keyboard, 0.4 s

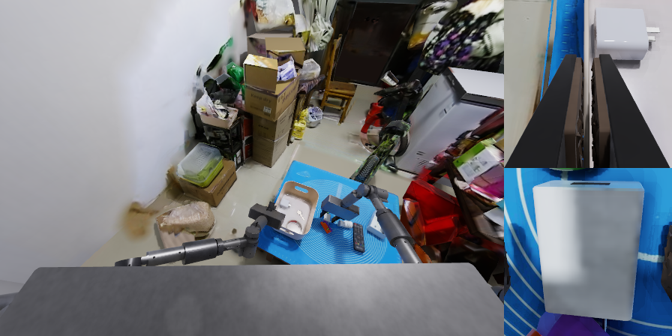R 410 886 424, -16 99 7, 91 17 -38, 58. L 110 805 437, 38 64 67, 89 -7 -44, 2. Base. Camera 912, 0 75 66, 100 1 0

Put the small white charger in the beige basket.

R> a1 f3 x58 L> x2
